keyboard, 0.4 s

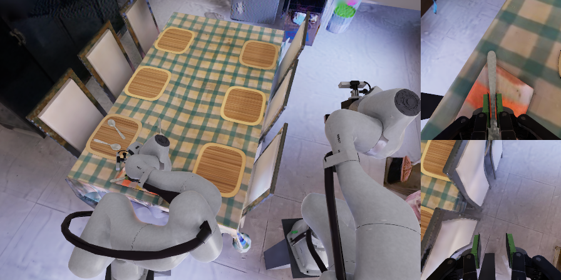R 455 745 530, -2 88 48, 100 0 5, 39. L -420 1102 453, -63 76 -15, -22 0 97, 11. Camera 1134, -1 86 51, 100 1 0

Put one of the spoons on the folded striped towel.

L> a1 z28
